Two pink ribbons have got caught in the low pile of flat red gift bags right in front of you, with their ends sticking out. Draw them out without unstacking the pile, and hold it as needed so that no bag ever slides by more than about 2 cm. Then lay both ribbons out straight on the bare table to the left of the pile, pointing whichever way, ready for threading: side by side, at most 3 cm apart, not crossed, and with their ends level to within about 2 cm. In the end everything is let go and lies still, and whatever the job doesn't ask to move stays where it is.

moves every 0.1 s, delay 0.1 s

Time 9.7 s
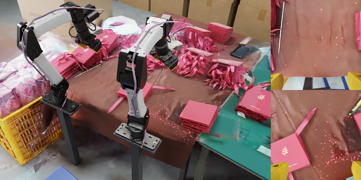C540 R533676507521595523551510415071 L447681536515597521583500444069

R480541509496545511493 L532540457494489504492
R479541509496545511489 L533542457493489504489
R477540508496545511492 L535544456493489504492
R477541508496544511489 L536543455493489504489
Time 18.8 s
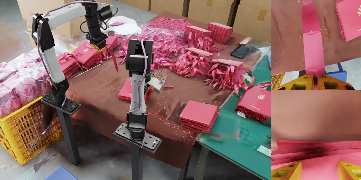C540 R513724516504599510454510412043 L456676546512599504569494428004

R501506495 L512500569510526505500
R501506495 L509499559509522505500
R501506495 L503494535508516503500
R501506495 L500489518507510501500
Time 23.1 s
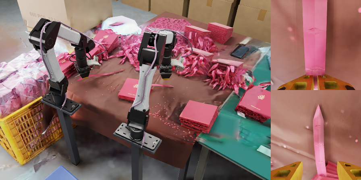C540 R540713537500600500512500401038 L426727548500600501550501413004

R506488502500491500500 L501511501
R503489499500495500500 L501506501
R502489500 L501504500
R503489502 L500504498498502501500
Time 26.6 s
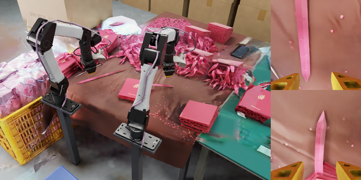C540 R542711537499600499520499402038 L441714543502600503550502414037

L558496455496469502500
L561496461498466502500
L564495464500466501500
L565495465500466501500
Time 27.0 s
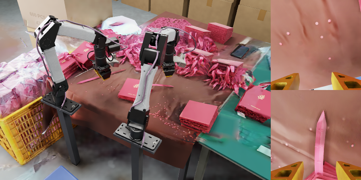C540 R542711537499600499520499402038 L462712527501600500566500425037

L563496464500467502500
L562496465500467502500
L560497464500468502500
L548497470501472503505
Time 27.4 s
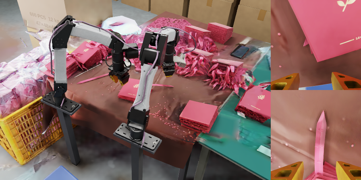C540 R542711537499600499520499402038 L485711514502600499583498444037

L537498476501476503505
L516500487501482504500
L502502495501488505500
L493503500501492505500
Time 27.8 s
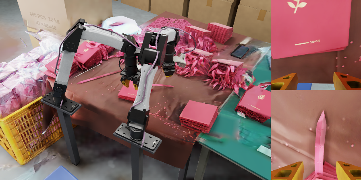C540 R542711537499600499520499402038 L496710507503600498591497458042

L494503501501495504500
L496503501501497504500
L496503501502498503500
L497503501502499503500
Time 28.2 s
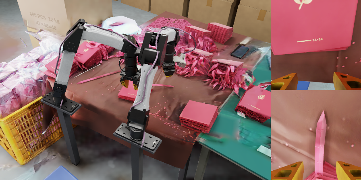C540 R542711537499600499520500402038 L495710507500600498592499461042

L497502502
L498501502
L499501502
hold
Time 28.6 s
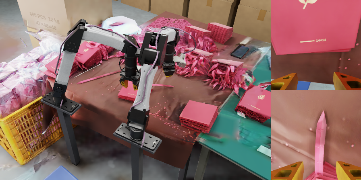C540 R542711537499600499520500402038 L494711507498600500593501462042

hold
hold
hold
hold
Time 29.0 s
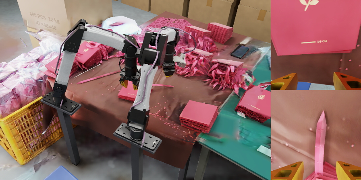C540 R542711538499600500520500402038 L494711508498600500593502462042

R500514499500502500500 L502512502499498499500
R500528499500504500500 L503524505499495499500
R500543497499506501494 L503534506499494500500
R500551496499507501494 L502539506499493500500
R501545499500505500494 L502533505500494499500
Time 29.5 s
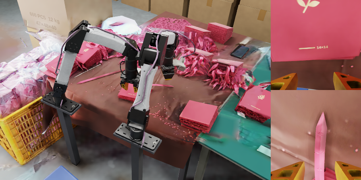C540 R541720537500600500516500401032 L494719509497600500594503466042

R501541500499504500500 L503526503500496498500
R501535501 L502520502500498497500
R500534499497502501500 L498520501
R499533495496501502500 L496515501
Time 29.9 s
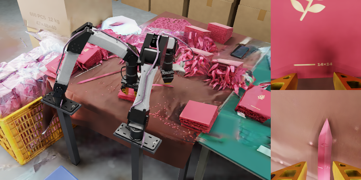C540 R542724539501600504514504401031 L494725509498600500595502468042

R498532492495501502500 L497510501
R498527492495501502494 L497507501
R497524491495501502494 L496507501
R497522491495501502489 L496507501
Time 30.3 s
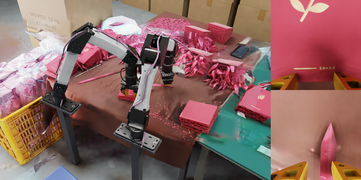C540 R543727539501600505514504401023 L494725509499600500595501468042

R497521490494501502489 L496507501
R497520490494500503489 L496506501
R497520490494500503491 L496506501
R497518490495500502493 L496506501
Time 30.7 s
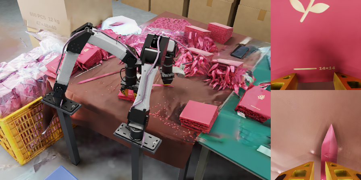C540 R542729538501600503513503401008 L494726509500600500595500468042

R498512493496500502495 L496506501
R499506495 L496506500
R499504495 L496506501
R499504495 L496506500
